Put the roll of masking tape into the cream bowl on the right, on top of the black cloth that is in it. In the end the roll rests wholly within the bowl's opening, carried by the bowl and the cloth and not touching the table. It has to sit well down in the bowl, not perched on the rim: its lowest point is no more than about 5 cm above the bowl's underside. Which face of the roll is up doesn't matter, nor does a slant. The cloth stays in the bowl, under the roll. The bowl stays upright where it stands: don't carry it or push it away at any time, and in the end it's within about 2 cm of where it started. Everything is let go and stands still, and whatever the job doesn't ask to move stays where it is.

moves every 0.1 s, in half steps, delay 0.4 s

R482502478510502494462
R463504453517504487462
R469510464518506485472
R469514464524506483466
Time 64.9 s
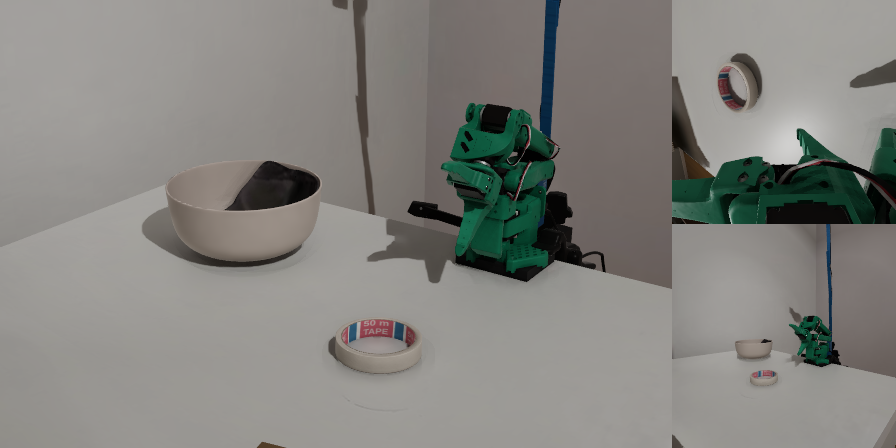C521 R532613522471583453542556572116

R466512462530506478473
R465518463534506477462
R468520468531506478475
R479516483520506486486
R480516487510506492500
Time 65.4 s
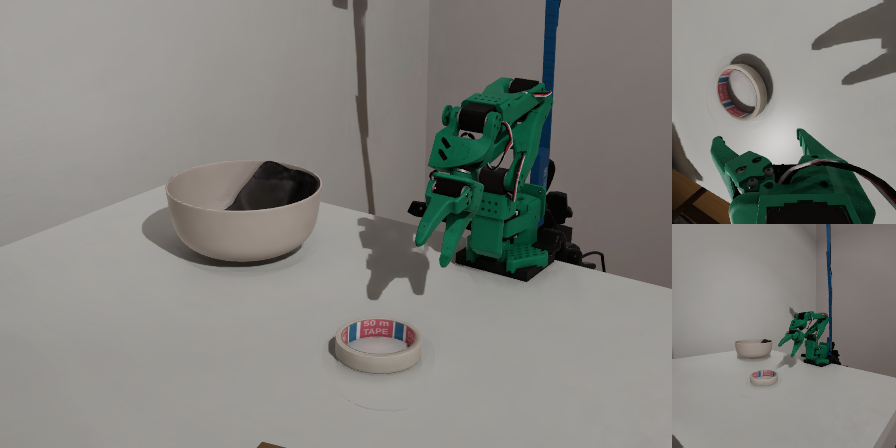C521 R526613513479592466547540579064

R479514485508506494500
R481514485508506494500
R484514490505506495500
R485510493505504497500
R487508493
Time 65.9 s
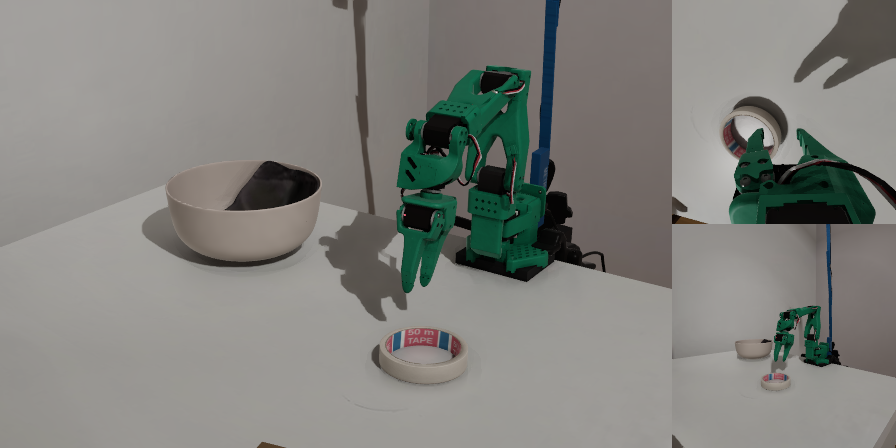C521 R520617506491598484552518583033

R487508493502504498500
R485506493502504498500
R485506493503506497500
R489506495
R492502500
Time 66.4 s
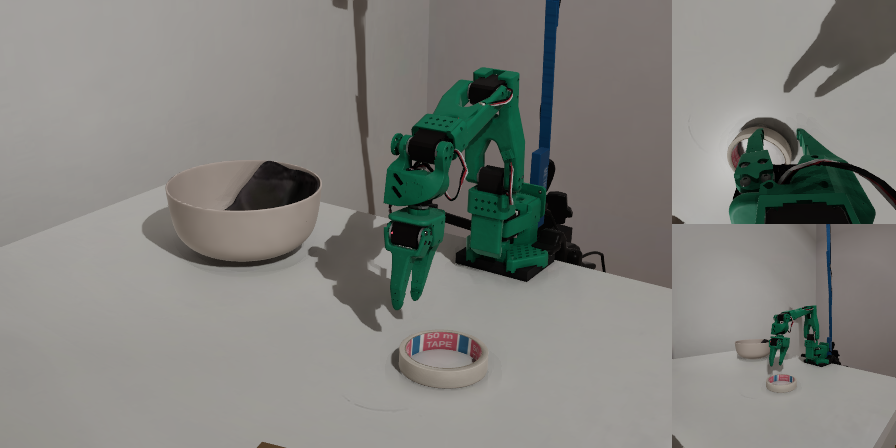C521 R518620503494599489553512584033

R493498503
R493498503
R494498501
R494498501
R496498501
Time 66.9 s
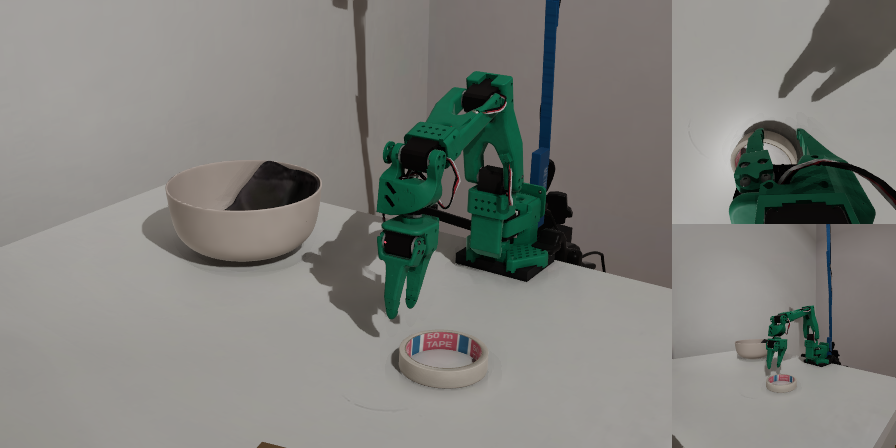C521 R517621501496600492554509583033

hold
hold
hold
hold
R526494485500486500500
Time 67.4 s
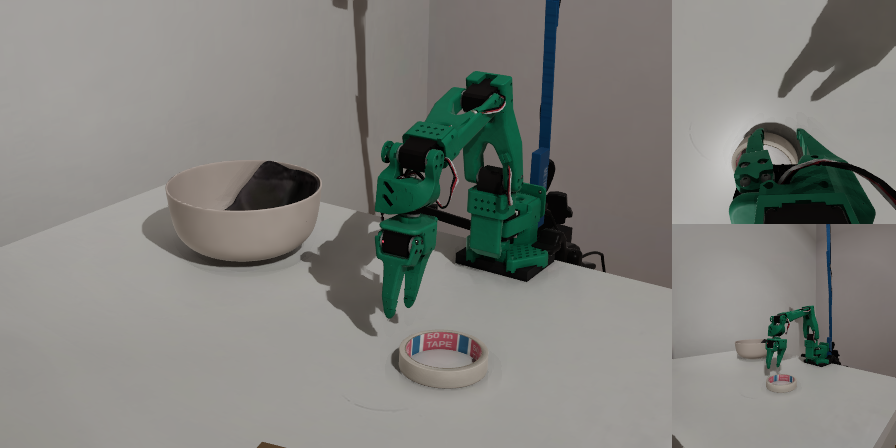C521 R516621502496600492556509583033

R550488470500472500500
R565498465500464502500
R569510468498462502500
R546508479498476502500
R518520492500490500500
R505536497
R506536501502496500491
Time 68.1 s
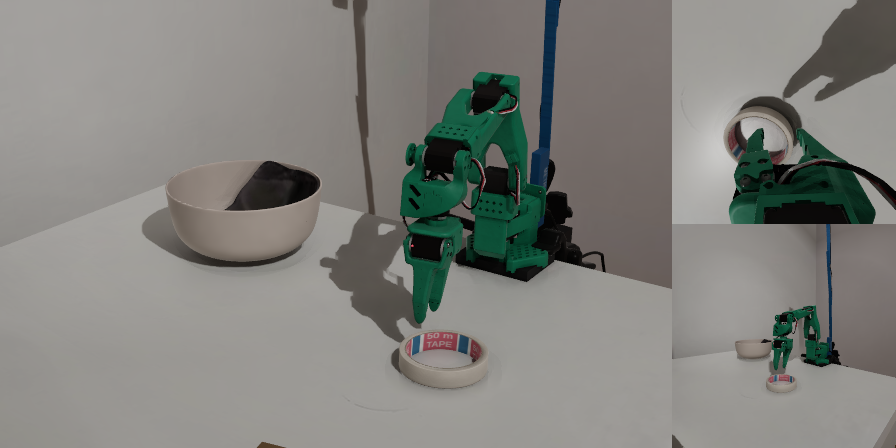C521 R525621497497600491541509591033

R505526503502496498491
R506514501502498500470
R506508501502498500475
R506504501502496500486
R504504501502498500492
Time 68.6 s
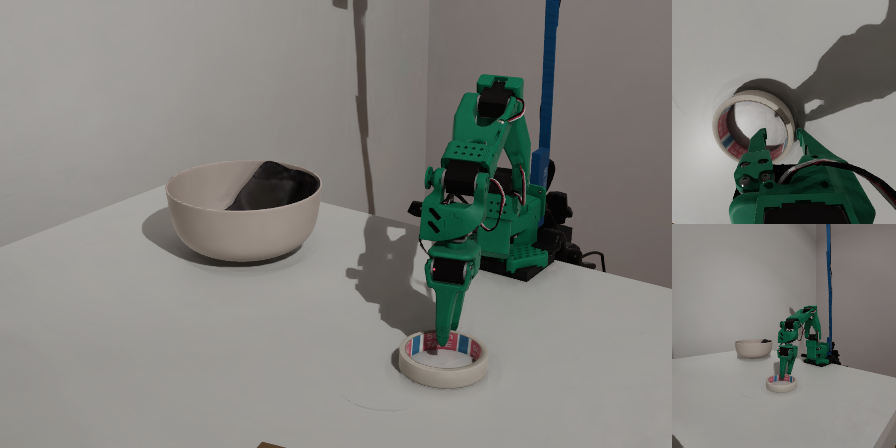C521 R528626495497599489535511593028

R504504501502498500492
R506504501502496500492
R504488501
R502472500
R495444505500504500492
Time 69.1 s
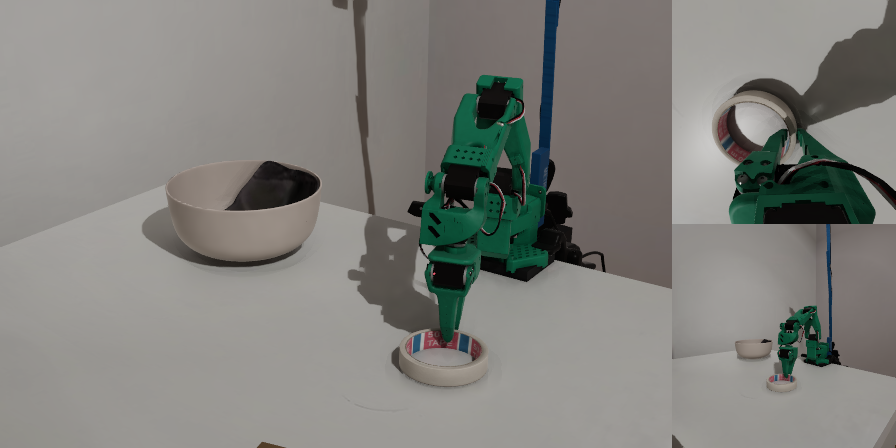C521 R528627495497599489535512593009

R483420502495508503492
R484442498491506504492
R490478498493504503492
R494492499
R494494499
R494494499
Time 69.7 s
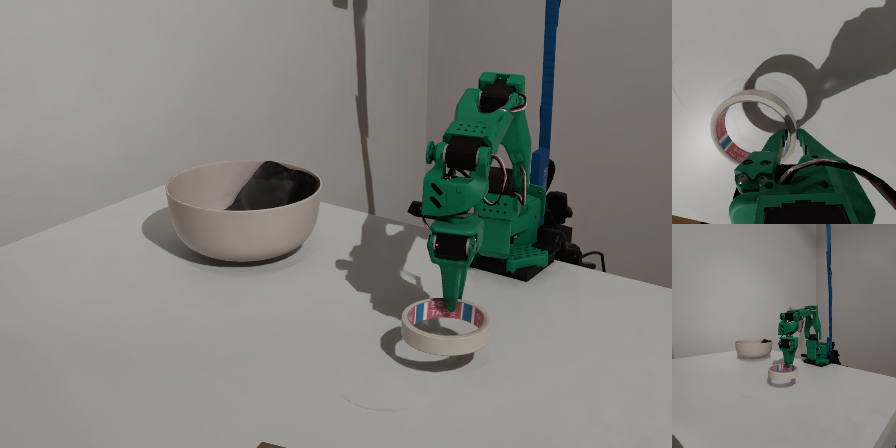C521 R529618497498600494535507593009

R495494497
R497494497
R498496500
hold
hold
hold
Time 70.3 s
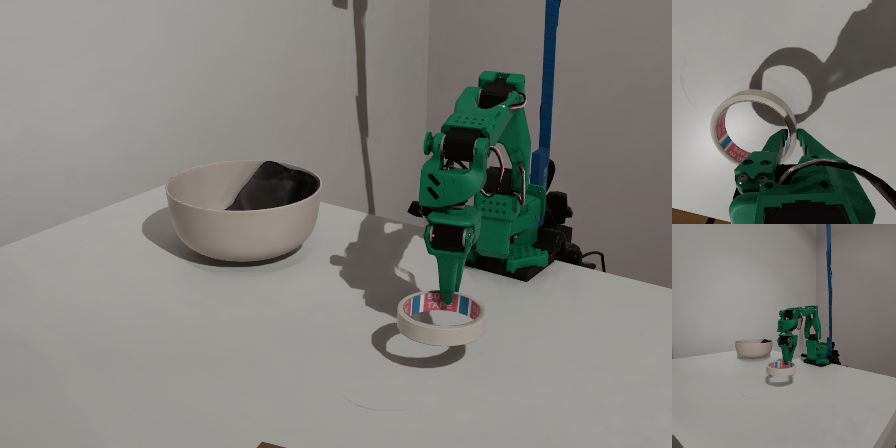C521 R528617496497600492536509593009

R475486511498512502492
R451472520498526502492
R460478514498522502492
R462480516498520502492
R451476526498526502492
R454480524495524503492
R457480527495524503492
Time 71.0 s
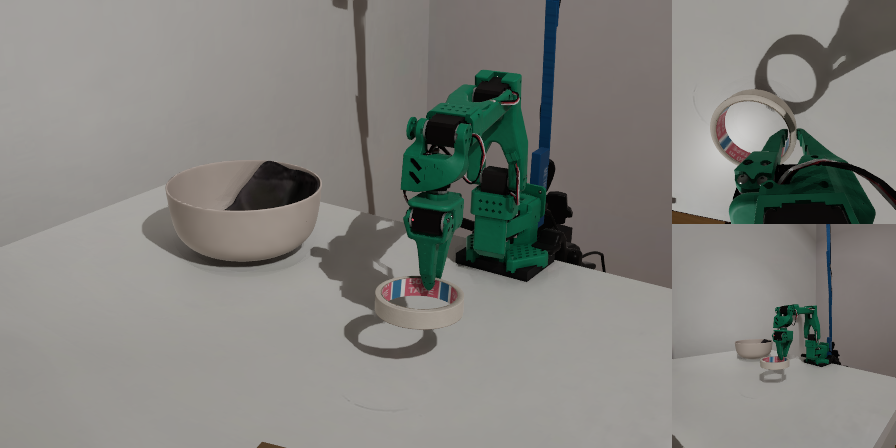C521 R522613499496599491546510588009

R451476534495528503492
R457480527495524505492
R460482530495524505492
R454482539495528505492
R462486532495522505492
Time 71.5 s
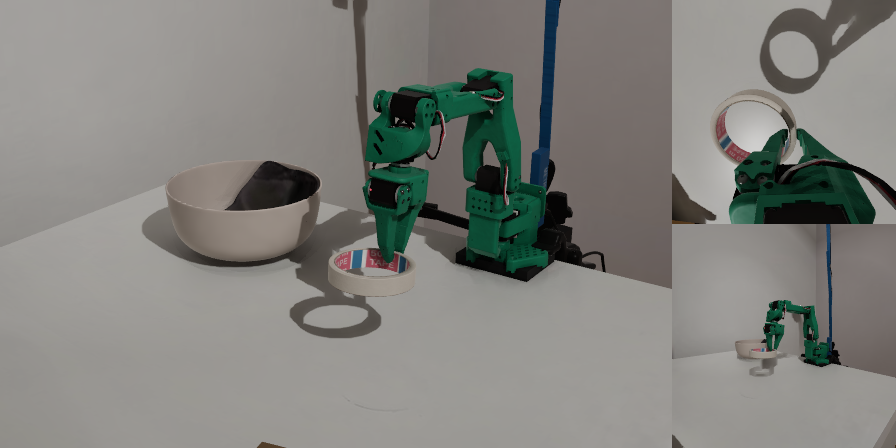C521 R511607505492599489563514576009

R462488534495522505492
R455486543494528507492
R465492537497524505492
R467496540497522503492
R460496549497528505492
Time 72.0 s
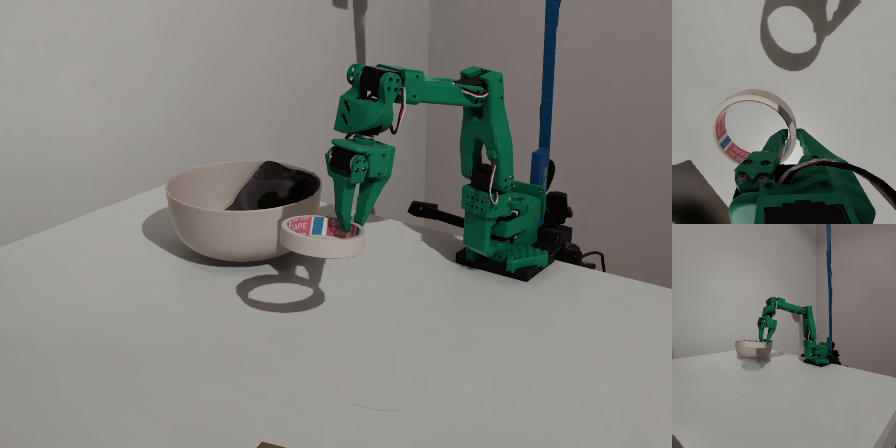C521 R500602513484598486577521560009

R466498544497524505492
R468500544497522503492
R462502553497526505492
R469504548499524504492
R471504549499522504492
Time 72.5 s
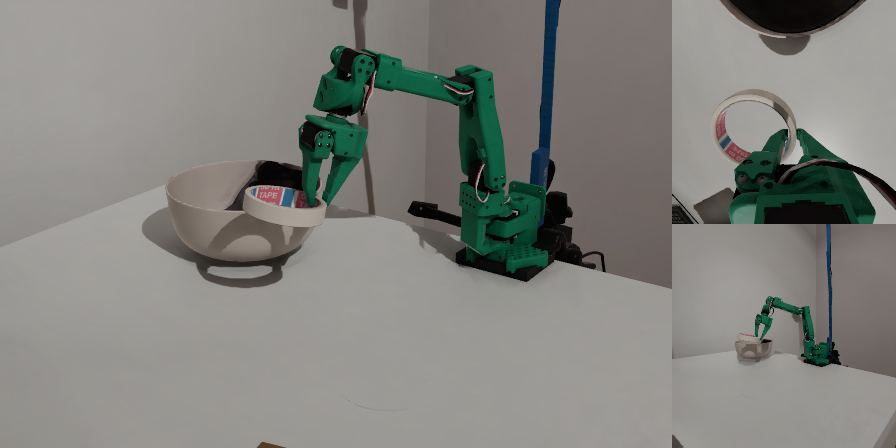C521 R491600524475596487587528540009

R468504559499526504492
R471504557500526502492
R475510556500524500492
R478516563500526498492
R480516563500526498492
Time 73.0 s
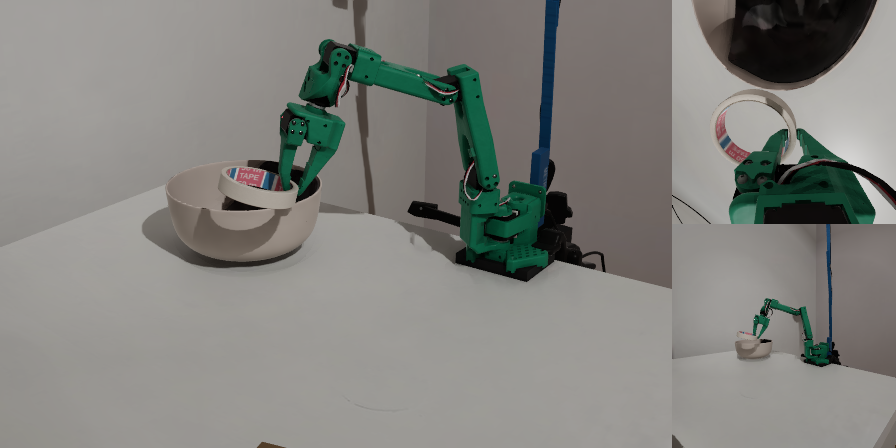C521 R483599537469595492592532520009

R485532556499522494492
R490550553498520489492
R491556551499520487492
R495538532498512489492
R496540518498508491492
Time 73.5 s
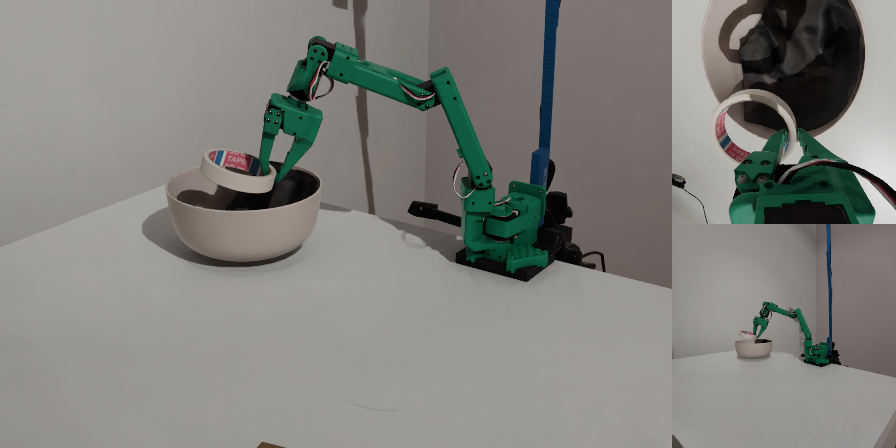C521 R476601552466594499594534499009

R497546516498506491492
R500550518498506489492
R501542513498506489492
R501532506497504493492
R501530504499502494492
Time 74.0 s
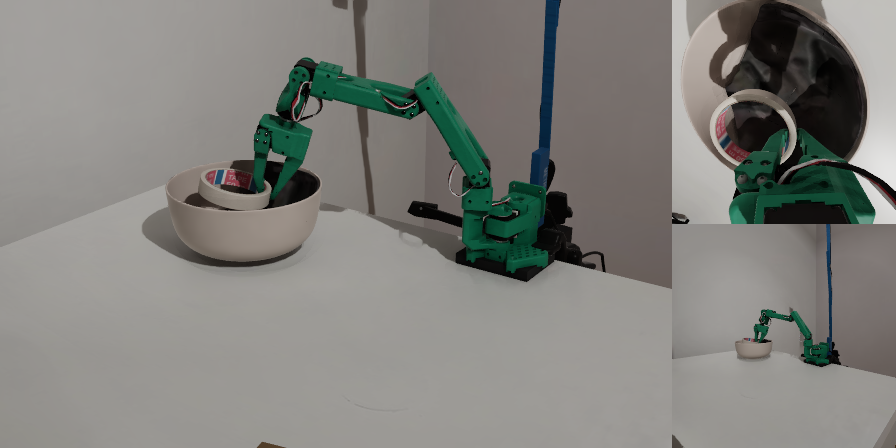C521 R474611561472596502595528488009

R502526502
R502524502499502496492
R502520500
R500518500499500496492
R500520500
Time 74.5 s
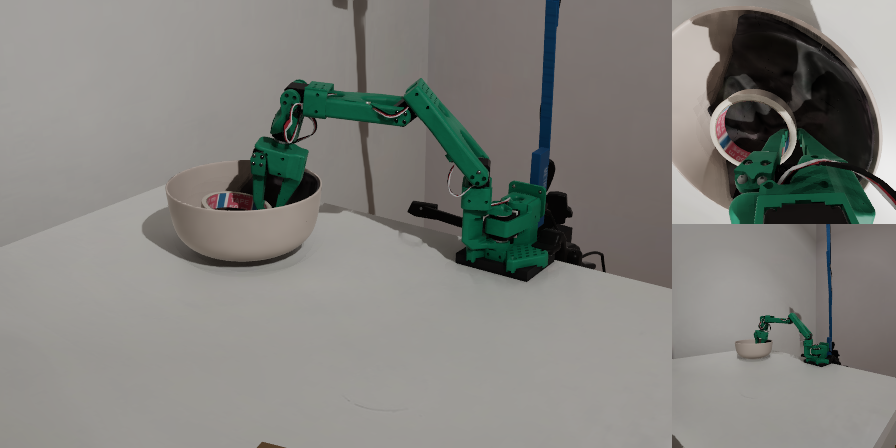C521 R474619564478597502596522484009

R502522500499500494492
R502516500
R502512500
R504510499
R504510499
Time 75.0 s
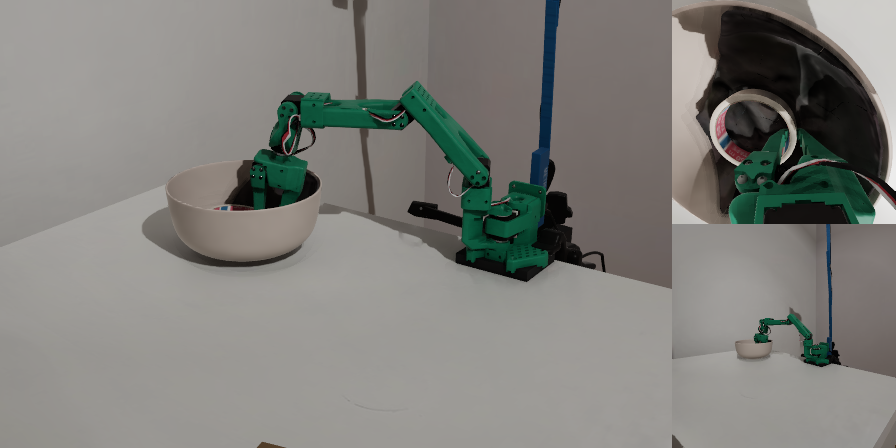C521 R474622564481598501597519484009

R502510500
R502508500
R504510499
R502506500
hold
R502504500
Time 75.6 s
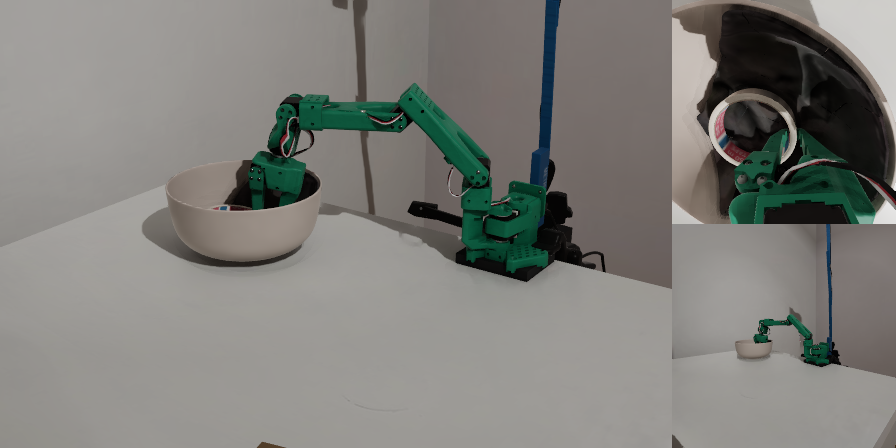C521 R474623564480598502597520484008

R502504500
hold
R504500499500500500517
R504498499500500500517
R504474501501500506513
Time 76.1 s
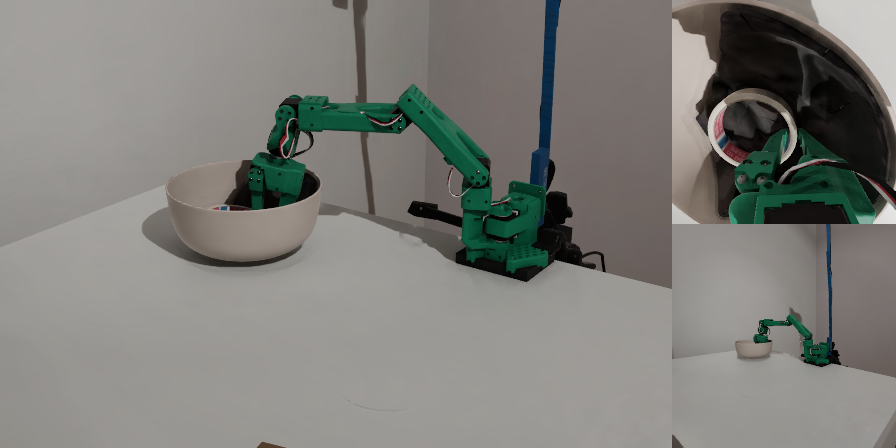C521 R474623564480598501597519484008

R500452500503500515500
R498418500505500522500
R500396498505500526500
R511386498505500526500
R517384498506500526500
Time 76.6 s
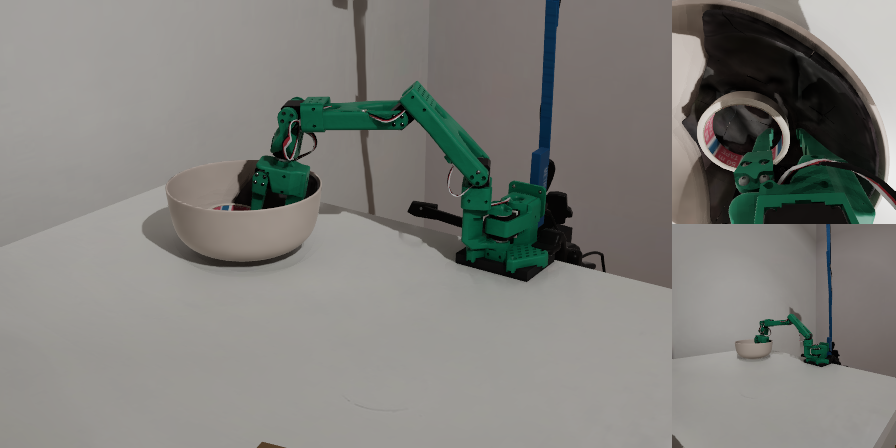C521 R476623564483599501597517483023

R509426498504500519500
R500470498502500511500
R500490498
R500490498
R498490498
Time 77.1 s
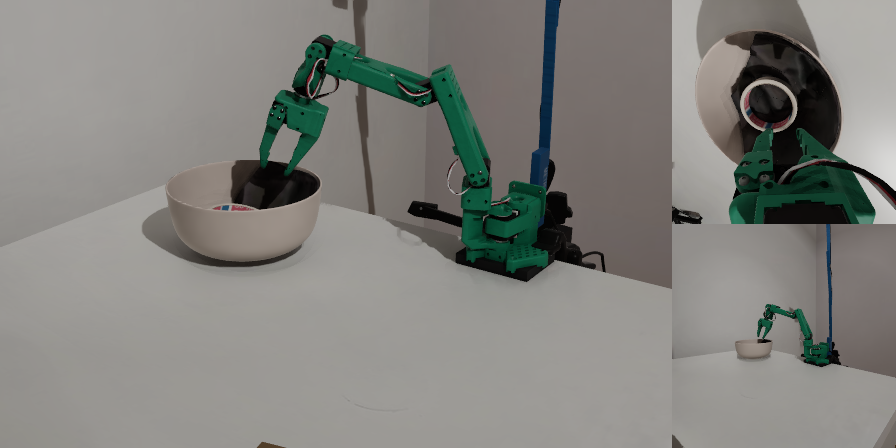C521 R479601564468595504593532484023

R498492500
R498492498
R500496498
hold
hold
hold
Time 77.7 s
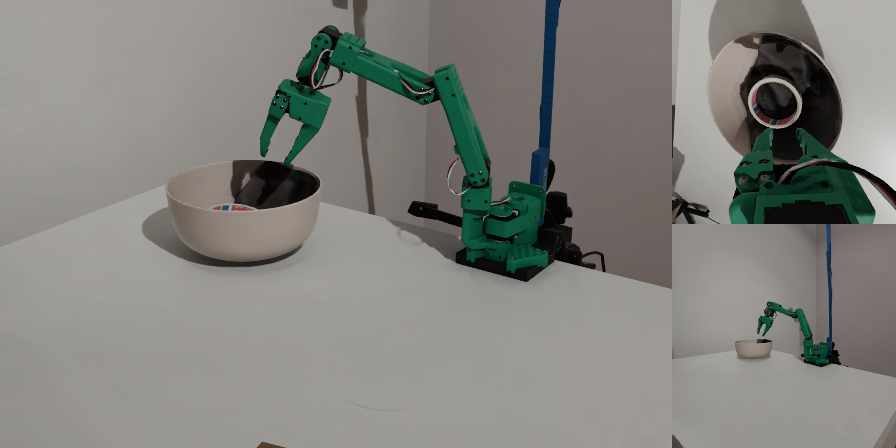C521 R479599564466594504592535484023

hold
hold
hold
hold
hold
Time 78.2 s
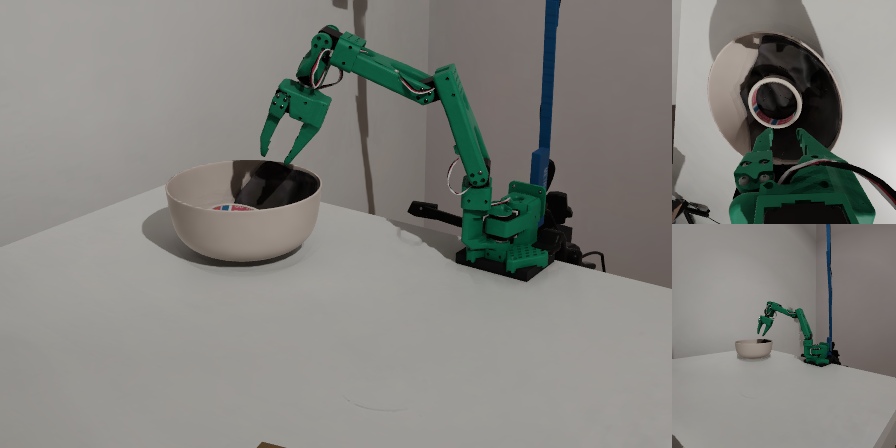C521 R479599564466594505592535484023

hold
hold
hold
hold
hold
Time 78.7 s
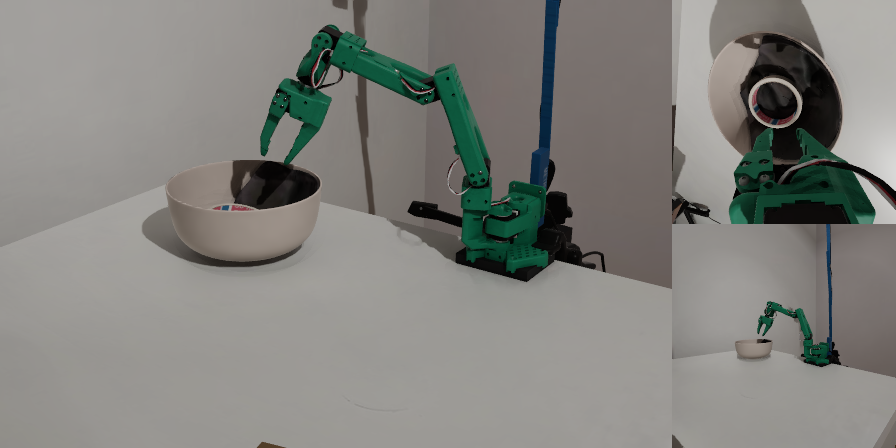C521 R479599564466594505592535484023

done
